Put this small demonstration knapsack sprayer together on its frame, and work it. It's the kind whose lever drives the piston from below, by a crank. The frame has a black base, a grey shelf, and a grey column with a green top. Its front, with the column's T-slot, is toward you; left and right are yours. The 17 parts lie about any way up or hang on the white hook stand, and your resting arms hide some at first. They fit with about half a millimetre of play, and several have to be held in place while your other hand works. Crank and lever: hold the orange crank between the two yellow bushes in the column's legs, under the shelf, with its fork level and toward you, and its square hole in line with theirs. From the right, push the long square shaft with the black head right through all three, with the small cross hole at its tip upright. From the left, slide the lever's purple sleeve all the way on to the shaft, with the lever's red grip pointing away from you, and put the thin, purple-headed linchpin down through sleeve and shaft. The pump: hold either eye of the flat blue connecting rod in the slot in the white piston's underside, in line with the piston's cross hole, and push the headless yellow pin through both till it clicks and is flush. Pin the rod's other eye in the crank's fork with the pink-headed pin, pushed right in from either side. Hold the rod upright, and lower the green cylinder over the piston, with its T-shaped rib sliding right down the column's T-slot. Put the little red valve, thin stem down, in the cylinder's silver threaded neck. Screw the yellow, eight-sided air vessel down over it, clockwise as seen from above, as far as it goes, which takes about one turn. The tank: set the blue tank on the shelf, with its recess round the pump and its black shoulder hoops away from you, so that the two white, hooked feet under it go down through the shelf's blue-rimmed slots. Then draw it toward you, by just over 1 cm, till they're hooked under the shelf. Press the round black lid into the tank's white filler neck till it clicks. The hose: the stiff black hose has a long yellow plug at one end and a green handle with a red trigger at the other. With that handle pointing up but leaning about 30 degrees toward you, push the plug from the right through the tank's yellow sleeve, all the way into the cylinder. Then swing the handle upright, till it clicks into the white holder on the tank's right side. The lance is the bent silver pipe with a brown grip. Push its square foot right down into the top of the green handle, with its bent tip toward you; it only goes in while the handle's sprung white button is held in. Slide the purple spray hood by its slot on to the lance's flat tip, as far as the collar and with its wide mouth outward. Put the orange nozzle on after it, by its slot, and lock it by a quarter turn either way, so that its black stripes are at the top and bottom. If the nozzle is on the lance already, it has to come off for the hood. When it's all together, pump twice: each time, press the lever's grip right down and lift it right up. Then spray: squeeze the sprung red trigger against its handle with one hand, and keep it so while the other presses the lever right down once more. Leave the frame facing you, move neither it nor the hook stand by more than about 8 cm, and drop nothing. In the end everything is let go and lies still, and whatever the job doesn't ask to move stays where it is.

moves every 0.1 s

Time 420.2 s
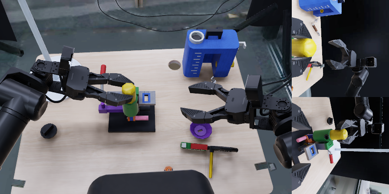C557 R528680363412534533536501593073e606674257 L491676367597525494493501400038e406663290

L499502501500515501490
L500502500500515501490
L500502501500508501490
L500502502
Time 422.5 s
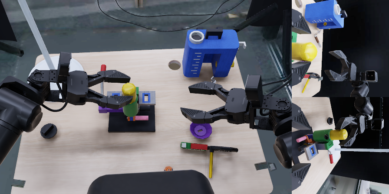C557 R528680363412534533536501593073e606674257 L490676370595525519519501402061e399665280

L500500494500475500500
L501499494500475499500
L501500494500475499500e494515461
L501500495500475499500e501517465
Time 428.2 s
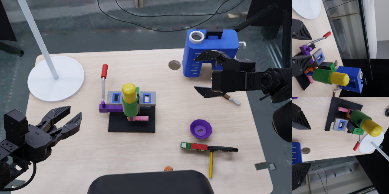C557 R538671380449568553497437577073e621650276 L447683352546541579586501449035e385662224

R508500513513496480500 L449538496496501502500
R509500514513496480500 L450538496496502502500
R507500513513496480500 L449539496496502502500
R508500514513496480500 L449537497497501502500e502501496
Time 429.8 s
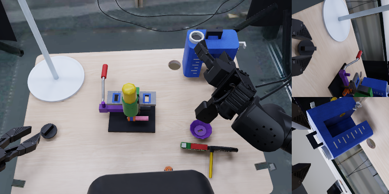C557 R552670403500535594413453517073e619645285 L413709349548550572583500444035e384659220

R508502515512497481500
R508503514512497481500
R509504514512497480500
R508506514512497480500
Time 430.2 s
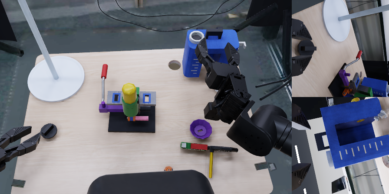C557 R555669410503513599402480505073e617647286 L413709349548550572583500444035e384659220

R508508515512497481500
R509510515512497481500
R506507509507498489500
R503504503501500497500
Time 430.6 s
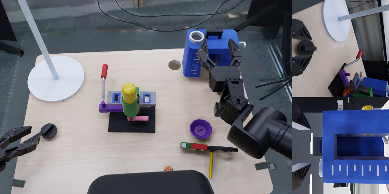C557 R558672414501500600400500501073e615649287 L413709349548550572583500444035e384659221

hold
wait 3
R499502511 L506507508
R500505520 L510513514
R501504520 L510512513
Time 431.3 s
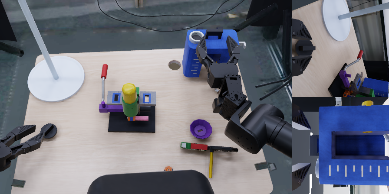C557 R557673419500500600400500500073e613651289 L416712353548550572583500444035e384661224

R502502517 L508510511
R501501514 L507508510
R502500512 L506507509
R501500510 L505506507
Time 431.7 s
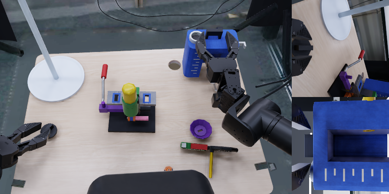C557 R557674424501500600400500501073e610652292 L418715356548550572583500444035e385663227

R501500507 L503504505
R501500507 L503503504
R501500507 L503503505
R501499508 L504504506
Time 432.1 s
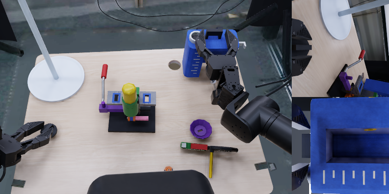C557 R557674427501500600400500501073e608652294 L420716358548550572583500444035e385665229

R501500508 L503504506
R501500505501500500460 L502503503500500500466
R501500502501500500460 L500502501500500500466
R501500500500500500460 L500501501500499499475
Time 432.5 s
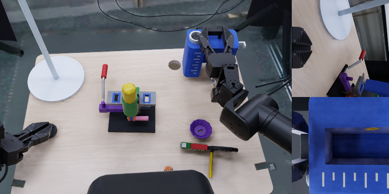C557 R558674428501499600400500501052e607653294 L420717359548550572583500444012e386666231

R501501500500500500460 L500500500500499499489
R501501500500500500460 L500500500500500500489
R501501500500500500460 L500500500500500500489
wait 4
R500486500 L500485500
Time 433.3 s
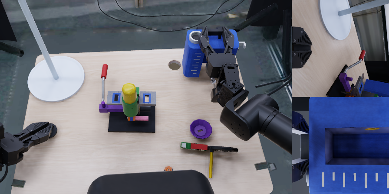C557 R558674428501500600400500501052e608652294 L421717359549550572583499444012e385665230

R500471500 L500469500
R496456498 L507459499503503499490
R492445498 L516461497504505498490
R476448490 L537475493506511494490
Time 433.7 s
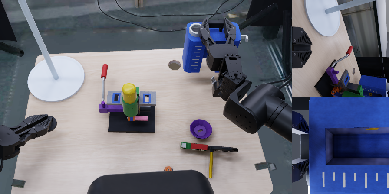C557 R555662427502502600400501502052e610647295 L426702359554545571580500440012e384663230

R463453483 L553485491509516491490
R453458478 L559495489510517490490e519525508
R451459478 L559495491510517490490e523529512
R451461477502500501490 L535497496506510493490
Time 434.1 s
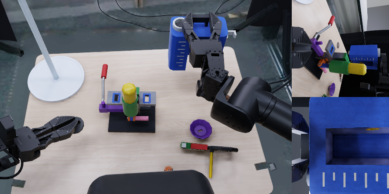C557 R539649418502502600400501502052e608645299 L448699355574528561564500423012e389670232

R449463476 L510499500502502498490
R447468475 L499500501
R447472475503499501490
R446479474
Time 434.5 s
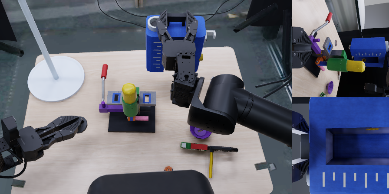C557 R520640408503501600400500503052e598646306 L449699355575527561563500422012e390671233

R445484473
R444488473
R444490473
R451493471e459513508
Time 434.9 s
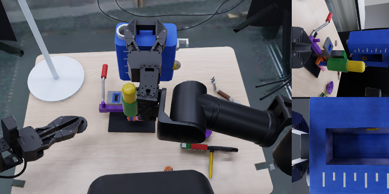C557 R499638397503500600400501503052e583650312 L449699355575527561563500422012e390671233

R458494470e462514504
R474496470
R486496471
R496498473
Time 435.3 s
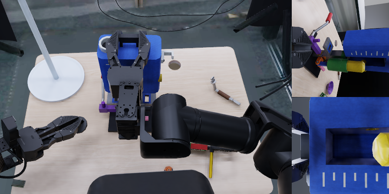C557 R490638387503500600400500503052e575654312 L449699355575527561563500423012e390671233

R497498473
R498497483e496511494
R499496494e496508495
R501495500
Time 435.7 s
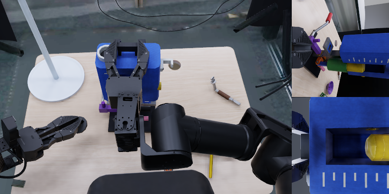C557 R490639381502500600400501502052e574657310 L449699355575527561563500423012e390671233

R501494500
R500494499
R500495499
R500495499
R500494500
R500494500
R500494500
R500494500
R500494500
R500495499
